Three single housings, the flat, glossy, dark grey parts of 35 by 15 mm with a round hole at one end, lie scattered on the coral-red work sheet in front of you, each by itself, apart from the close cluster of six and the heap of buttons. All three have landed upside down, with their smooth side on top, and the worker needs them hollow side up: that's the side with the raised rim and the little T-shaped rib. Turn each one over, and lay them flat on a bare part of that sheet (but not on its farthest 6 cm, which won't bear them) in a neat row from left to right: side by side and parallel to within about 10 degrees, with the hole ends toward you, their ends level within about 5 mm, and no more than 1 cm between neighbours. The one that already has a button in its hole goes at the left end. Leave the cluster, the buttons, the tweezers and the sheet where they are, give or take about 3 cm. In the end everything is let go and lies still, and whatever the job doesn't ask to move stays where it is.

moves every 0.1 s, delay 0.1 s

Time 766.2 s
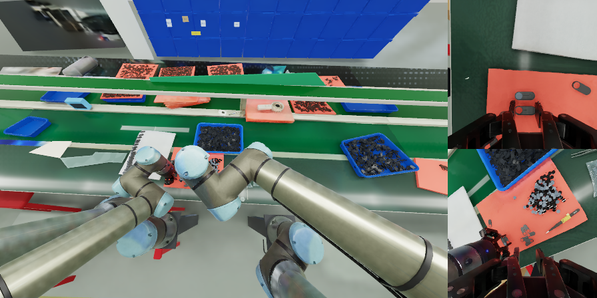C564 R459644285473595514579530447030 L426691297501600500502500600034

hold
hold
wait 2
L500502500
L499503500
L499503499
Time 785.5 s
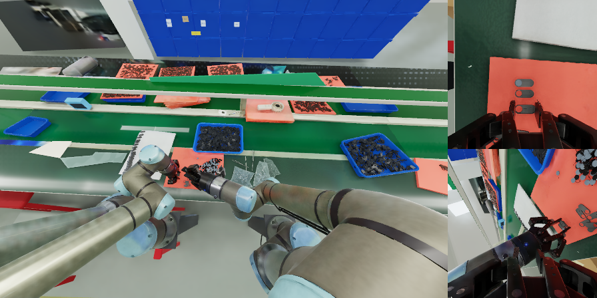C564 R454642290417538541512584447030 L431688297500600500502500600033

R501502498 L499503499
R501502498 L499504499
R501501498 L499504499
R500501499 L499504500
R500501499 L499503500
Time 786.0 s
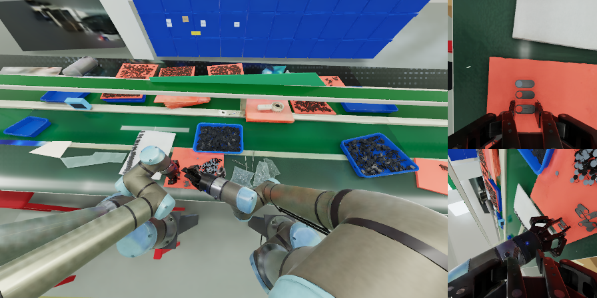C564 R454642289417538541512584447030 L431689297500600500502500600033

R500502499 L499503499
R501501498 L499503499
R501502498 L499504499
R501501498 L499504499
L499504499
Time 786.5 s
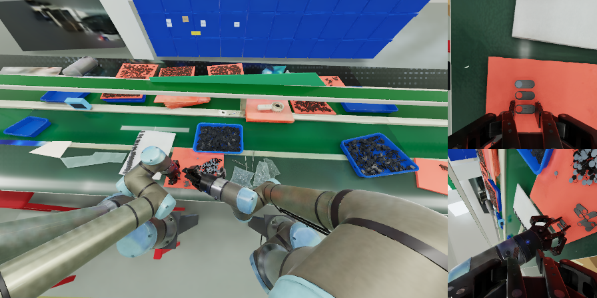C564 R454642289417538541512584447030 L431691297500600500502500600033

L499502499
hold
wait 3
L500502500
L501503500
L501503501
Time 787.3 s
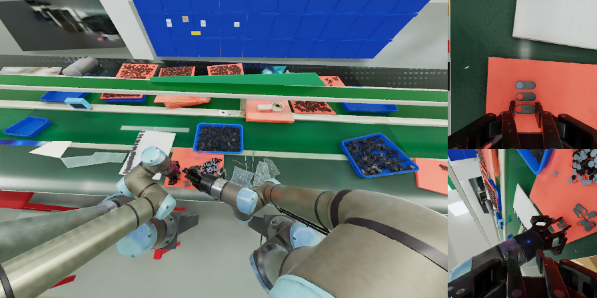C564 R454642289417538541512584447030 L431692296500600500502500600033

L501502500
hold
hold
L500500501500500500514
L500500501500500500514
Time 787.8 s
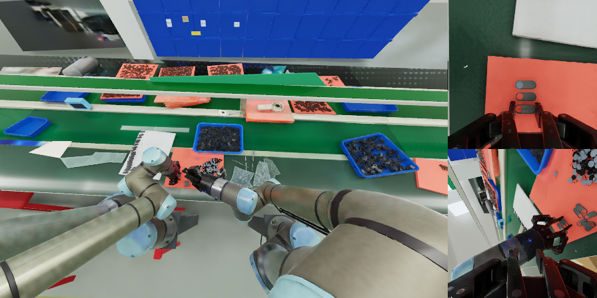C564 R454642289417538541512584447030 L431692296500600500502500600033

L500500501500500500514
L501500501500500500508
L501495501
L500490500
L500479500
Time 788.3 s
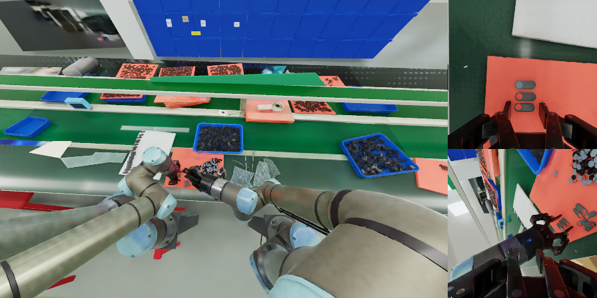C564 R454642289417538541512584447030 L431691296500600500502500600047

L500473500
L500466501
L500464500
L500469500
L500476500
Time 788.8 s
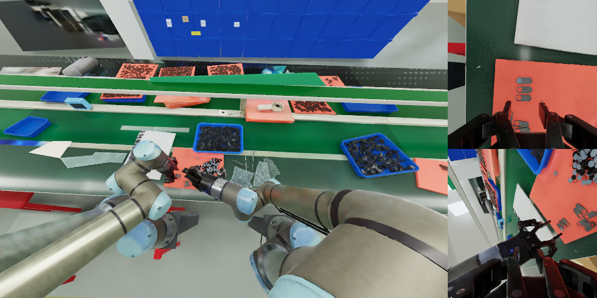C564 R454642289417538541512584447030 L431676297500600500502500600047

L500488500
L500495500
hold
hold
hold
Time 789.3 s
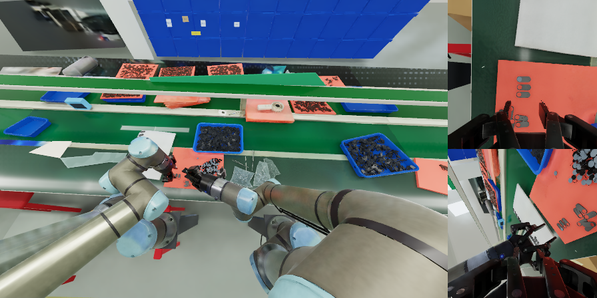C564 R454642289417538541512584447030 L431673297500600500502500600047

hold
hold
hold
hold
hold
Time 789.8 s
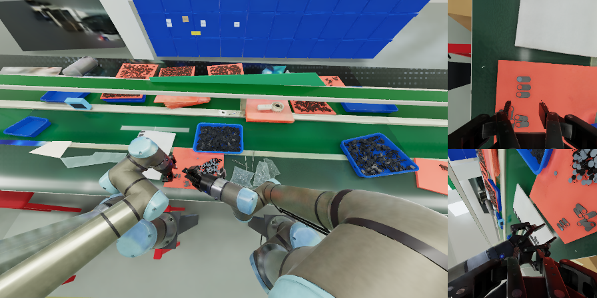C564 R454642289417538541512584447030 L431673297500600500502500600047

hold
hold
hold
hold
hold
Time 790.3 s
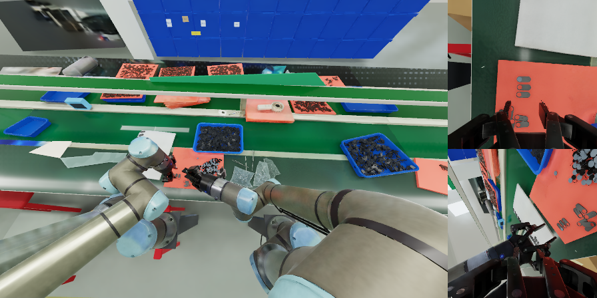C564 R454642289417538541512584447030 L431673297500600500502500600047

done
